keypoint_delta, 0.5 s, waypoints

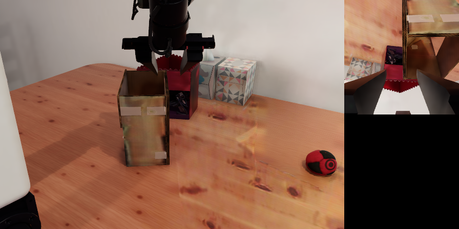R -6 182 531, -2 85 53, -100 0 -3, 47. Camera 394, 0 47 88, 100 0 0

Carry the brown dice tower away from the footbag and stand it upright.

R501560534494500501503499501
